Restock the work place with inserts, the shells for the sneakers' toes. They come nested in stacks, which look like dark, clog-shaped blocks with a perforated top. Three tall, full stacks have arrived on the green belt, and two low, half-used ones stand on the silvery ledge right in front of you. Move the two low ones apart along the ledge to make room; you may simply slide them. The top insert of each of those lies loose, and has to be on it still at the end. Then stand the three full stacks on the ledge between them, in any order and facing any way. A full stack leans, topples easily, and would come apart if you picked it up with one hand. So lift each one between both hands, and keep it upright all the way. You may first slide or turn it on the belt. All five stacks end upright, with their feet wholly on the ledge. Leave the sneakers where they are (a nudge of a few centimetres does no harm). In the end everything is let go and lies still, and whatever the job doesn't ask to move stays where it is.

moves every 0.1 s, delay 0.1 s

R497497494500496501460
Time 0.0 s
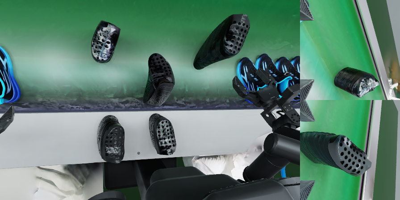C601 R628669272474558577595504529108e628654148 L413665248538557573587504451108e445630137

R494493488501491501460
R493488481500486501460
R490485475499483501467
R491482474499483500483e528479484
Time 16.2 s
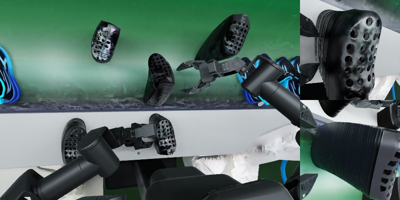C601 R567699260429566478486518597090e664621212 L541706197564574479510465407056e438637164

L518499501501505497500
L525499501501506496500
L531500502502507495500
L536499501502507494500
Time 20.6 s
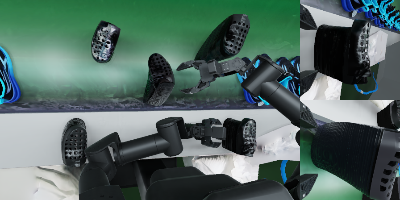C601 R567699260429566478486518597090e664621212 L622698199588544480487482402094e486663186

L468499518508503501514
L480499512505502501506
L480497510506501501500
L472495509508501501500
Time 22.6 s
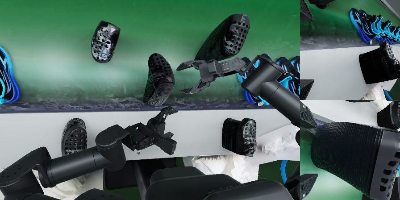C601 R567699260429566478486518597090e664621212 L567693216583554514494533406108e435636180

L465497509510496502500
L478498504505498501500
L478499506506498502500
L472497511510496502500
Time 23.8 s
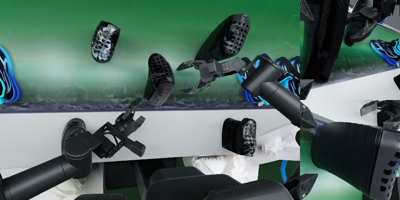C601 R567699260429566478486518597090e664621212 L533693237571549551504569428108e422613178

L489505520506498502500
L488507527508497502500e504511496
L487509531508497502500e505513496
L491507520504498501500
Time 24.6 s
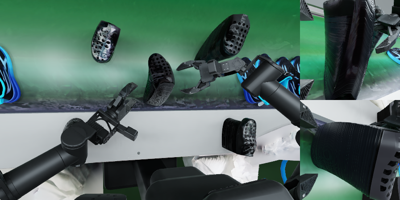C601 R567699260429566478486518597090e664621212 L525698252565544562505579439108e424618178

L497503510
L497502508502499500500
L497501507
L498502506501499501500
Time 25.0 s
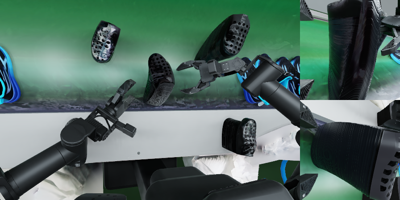C601 R567699260429566478486518597090e664621212 L524699255565542564506581441108e425619178

L498502506502500501500
L499502506
L498502505501499500500
L499500503
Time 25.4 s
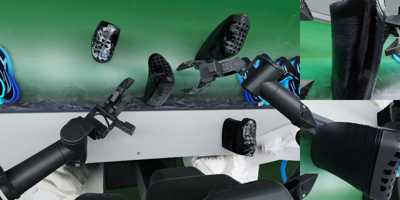C601 R567699260429566478486518597090e664621212 L523700257564541565505582443108e425620178

hold
hold
hold
R489504498500501500500 L511503504
R478507495 L521505508
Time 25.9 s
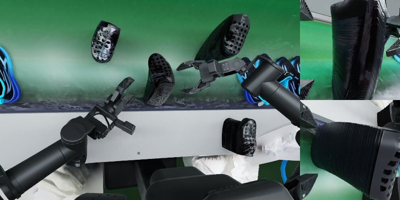C601 R566700261429567479488517598090e663622212 L524700258564541565505582443108e426622178

R472505492500501501500 L526503508
R473504493500502501500 L525502506
R480502494 L519501503
R486500495 L513500502
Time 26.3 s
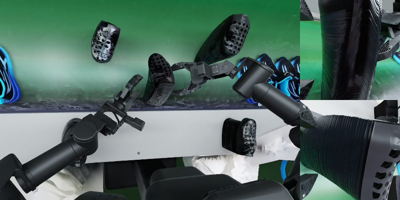C601 R556702259428566481489517598090e660625214 L533701261564541565506582443108e430630178

R491499497 L508500500500501499500
R493498497 L508498499
R493497497500499502500 L508497497
R491495495500498503500 L510496496500502498500
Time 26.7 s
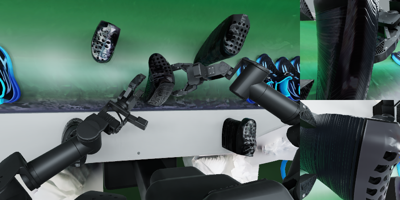C601 R554702258428566481490517598090e659626215 L535701261563541565506582443109e432632179

R489493494500498503500 L512494495500502497500
R486492493500498503500 L515492494500503497500
R484490492500497503500 L516490494500503497500
R483488492500497504500 L518488493501503496500
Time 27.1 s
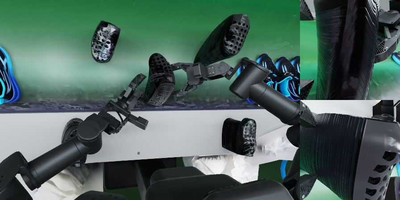C601 R554702258428567481490517598093e659626214 L535701261564541565505582443109e432632179

R482484491500497505500e497505499 L519484493501503495500
R481480491500497505500 L520481493501503495500
R481473492500497505500 L519473493501503495500
R481468491500496506507 L519467493501504495500
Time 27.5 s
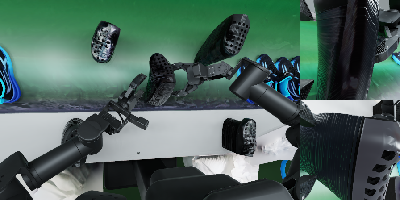C601 R554700258428567481491518598094e660626214 L535700261563541566505582443109e431631179

R481463492501496506500 L519462493501504495500
R482461491501496505500 L518460493501503495500e496494495
R482462491501496505500 L518462493501503495500e497495495
R483466491501496506500 L518465493501504495500
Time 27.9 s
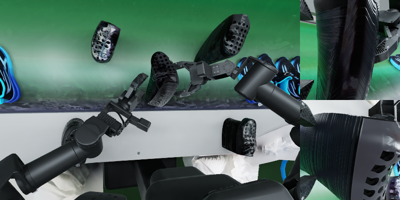C601 R554692258428567481490518598095e661623215 L535691261563542566505582443109e429628178

R483475491500497506500 L518473492501504495500
R483481491500497505500 L518480493501503495500
R483485490500496505500 L518484492501503495500
R483486491500496505500 L518484492501504495500
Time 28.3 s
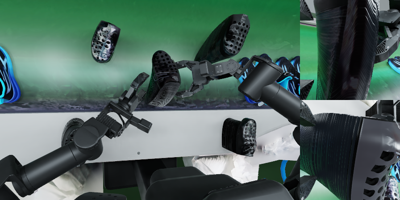C601 R554689258428567481490518598095e662622215 L535688262563542566505582443109e428626178

R483486491500496505500 L518485492501504495500
R483486491501497505500 L518485493501504495500
R483486491501497505500 L517485493501504495500
R483486491500496505500 L518485493501504495500
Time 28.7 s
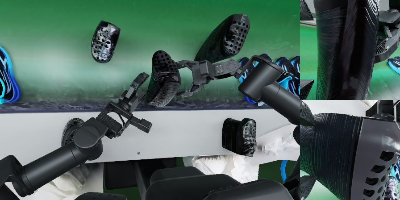C601 R554689258428567481490517598095e662622215 L535688262563542566505582443109e428626178

R483486490500496505500 L518485492501504495500
R483487491500497505500 L518485492501504495500
R483487491500497505500 L517485493501503495500
R483487491500497505500 L517485493501503495500
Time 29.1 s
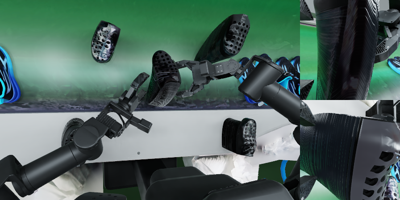C601 R554688258428567481490518598095e663621214 L535688261563542565505582443109e428626178

R483487485500498505500 L518485487501505495500
R484487480500499505500 L518485482501506495500
R486486470500500505500 L520485473501508494500
R487486464500501506500 L520485466501509494500
R488487457500502506500 L521486460501510494500
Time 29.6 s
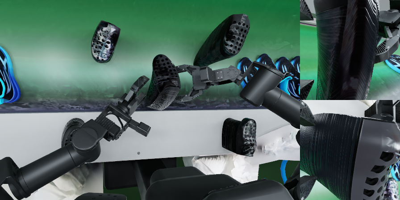C601 R554688251427566485495517598095e666620210 L535688256567541563503582443109e427623177

R489487454500503506500 L520486457500511494500
R488486467500501505500 L519485468500508495500
R488486467500500505500 L518485468500508495500
R488486462500502506500 L518485462500508494500
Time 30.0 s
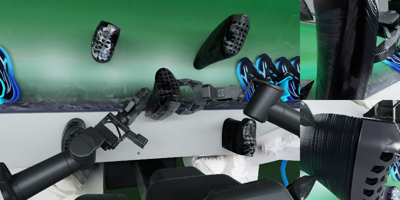C601 R555688240425566490501516599095e671617202 L537688245572540557499583444109e424618176

R488487468499501505500 L518487467499507494500
R489487467499501505500 L518487467499507495500
R489485463501502506500e508493480 L518485462501508495500
R488487468500500506500e506496484 L518487466499507494500
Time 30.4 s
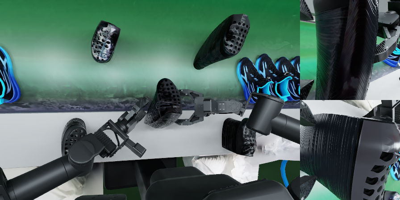C601 R556688228424565494506516599095e675613196 L538688234576539552496583444109e423615175

R488486468499500506500 L517487466499506494500
R488483465501502506500 L517485463500507494500
R488485469499501505500 L517486466498506495500
R488486472499500505500 L516487470499505495500
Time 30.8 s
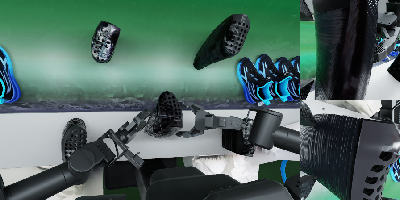C601 R557689217424565496509517598095e677609190 L540688224579539548494582443109e422613174

R488486471501501506500 L515488468500506494500
R488489472500501506500 L514491469499505494500
R489491478499501505500 L513492475499504495500
R490493488500500505500 L512495485499503496500
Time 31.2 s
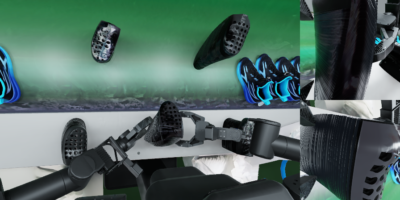C601 R557690209423564498512517598095e678607186 L540689216581538545492582444109e422612173

R491496495500499504500 L511498492499502496500
R492498498500500504500 L508499495500502497500
R493498499500500503500 L506499497500501497500e502505493
R496499499 L504500497500501498500e502504493
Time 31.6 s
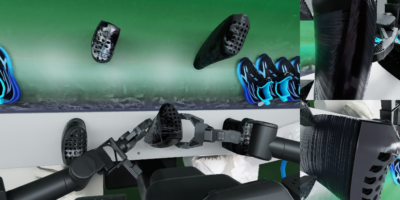C601 R557692208423564498512517598095e678607186 L541691215581538544493582444109e423614172

R498500499500500501500 L501502498
R502501499 L497502498499501500500
R507502498500500499500 L493503499
R516496497 L487496500
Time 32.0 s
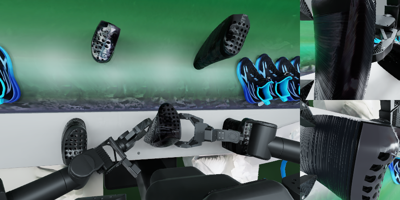C601 R558693208423563499512517598092e679605185 L540692215582537544493582443109e422612172

R522488497 L481489502
R523478497499499500500 L482477501
R521471497 L484470500
R512481501 L491481499
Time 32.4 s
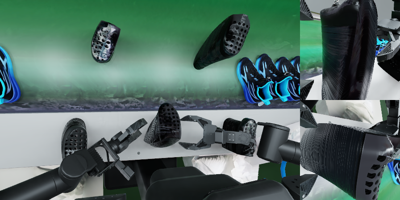C601 R566684207422563497511518598091e681595183 L532684216582537544493582443109e420603176

R505494502 L497495499
hold
hold
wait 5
R500509509498497501517 L497501506
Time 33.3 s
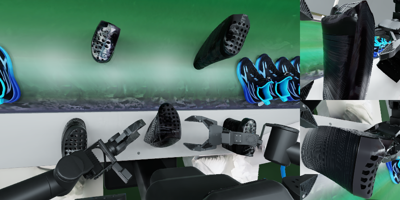C601 R568683207423563497511517598091e681591183 L531683216582538544493582443109e419598179

R501518518496495501517 L493502513
R503523529497496500514 L488503520
R503521532497496500506 L485503523
R504521533496496500500 L484503524500501501500
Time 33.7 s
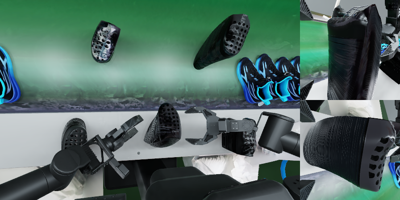C601 R569691215423562487503524597108e680600186 L528683222582537543493581442109e419596180

R502514525498498500500 L489503517
R501510525499500501500 L487503521
R501510526497499501500 L482503527499500501500
R501512532497499501500 L478503534
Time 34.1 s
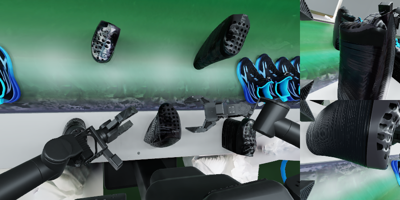C601 R570696225423561482500529596108e677609190 L522684230582538542493580441109e419595181

R499508524 L485502523501501502500
R496506522499501500500 L484502522
R492505522498502501500 L481501526499500501500
R489505527 L476502533
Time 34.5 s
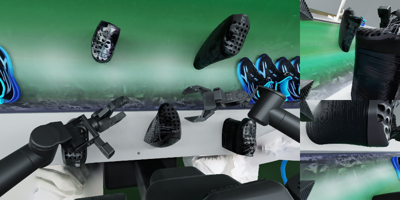C601 R568698234422559481500531595108e674616195 L515685240582540541491580440109e419594182

R492505518 L485500523500500501500
R488503518499502501500e489518507 L484500522500500502500
R483504521498502501500e485522509 L480499525
R479505524498503501500 L475500532500499502500
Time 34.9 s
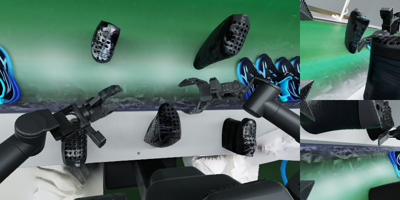C601 R563700243421558481502533594108e669622199 L507685249581542540489579440109e419596183

R485504516 L483500523
R484502517500502501500 L483498522500500501500
R479503520499503501500 L479498524499500502500
R474502522499503501500 L474497531
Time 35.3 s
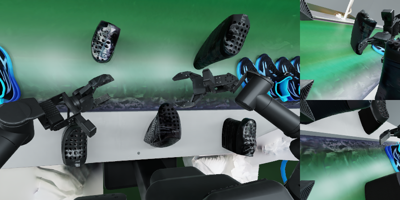C601 R556701250419557483505535594108e664629203 L499684258580544540488578438109e419599183

R482501516 L483498522
R482501516499503501500 L482499522500498502500
R478503519498504501500 L478499525498498502500
R473502521499504501500 L474498530499498502500e505523501
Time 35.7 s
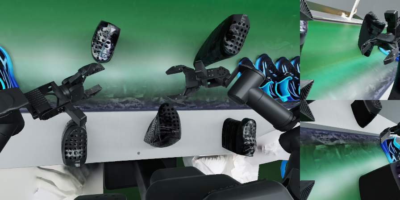C601 R547702257418556485508537593108e657634208 L491684267579547540487576437109e420604183

R481501515 L482499522
R480500515499502501500 L483501521500498502500
R476502521498503501500 L481506524498499503500
R470501524498504502500e470516512 L477504532498498503500
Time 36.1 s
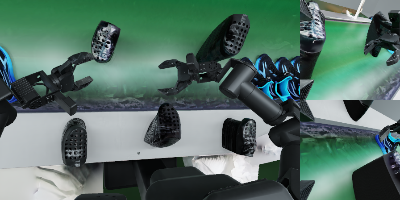C601 R538703264417554488512538592108e649638213 L483685275576551540485574435109e422611185

R480501517499503501500e479512506 L484501524
R480502515499503501500 L488505522499498502500
R477505520498504501500 L488512524497499503500
R471503524498504502500 L487513528497498503500
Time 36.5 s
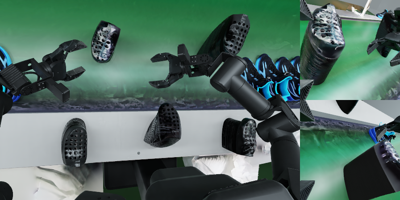C601 R529704272416553491515540590108e640642217 L477689285574555539483571432109e426619190

R480502518499503501500 L491507522498498502500
R481503518499503501500 L494512520497499503500
R478504523498504501500 L495519523496499504500
R475503524498504502500 L497520525496499504500
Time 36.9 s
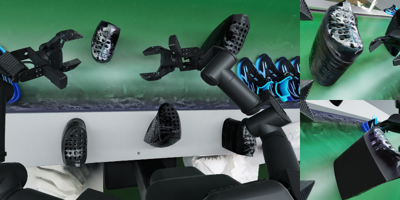C601 R521705280414551494519543588108e630644222 L473695294570561538481567428109e432626199

R481502519498503502500 L498513520497499503500
R485503515498502501500 L500511516497499503500
R487502514499502501500 L501512513497499503500
R488501512499502501500 L502512512497500503500
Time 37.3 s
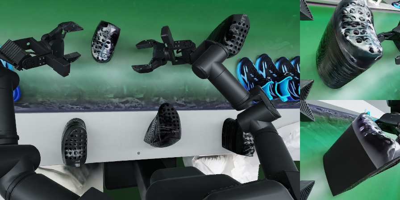C601 R514705287413549496521545587108e620644226 L473700300567565536479563425109e438629207

R491502509 L501510509497500502500
R492501508500501500500 L501507508498500502500
R493501507500501500500 L501507506
R494501505499501500500 L501505505498500501500
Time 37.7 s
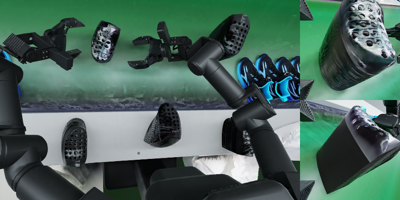C601 R511706290413548497523546586108e616643227 L473703304565568534478560423109e441630213

R495501504 L501505504
R495501504500501501500 L501504504499500501500
R495501504 L502505504e505503504
R496502503 L501505504499500501500
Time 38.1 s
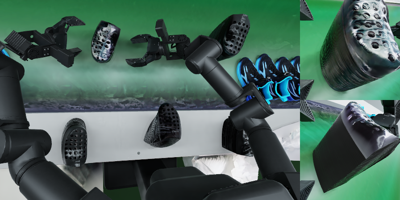C601 R509706292412547498523547585108e613643228 L472705305564570533477558422109e444630216

R497501501 L501502502
Re501496504 Le499501498
Re502496503
R502503500
